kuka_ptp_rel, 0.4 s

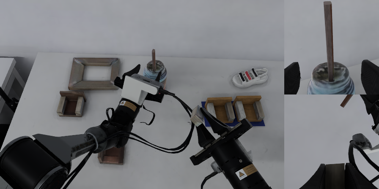R joints 54 66 -26 38 -43 106, 273 -77 276, 87 49 3, -34 65 -68, 17. L joints -34 110 -56 -17 -50 9, 466 47 177, 94 -35 -4, -35 -94 -3, 60. Camera -5 38 762, 56 3 -83, 6 -100 0

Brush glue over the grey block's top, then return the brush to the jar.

R: PTP_REL {A1 0.10, A2 -0.05, A3 0.02, A4 0.13, A5 0.05, A6 -0.02}
R: GRIP(0.0)
L: PTP_REL {A1 0.00, A2 0.22, A3 -0.28, A4 -0.09, A5 0.22, A6 0.01}
L: GRIP(59.6)
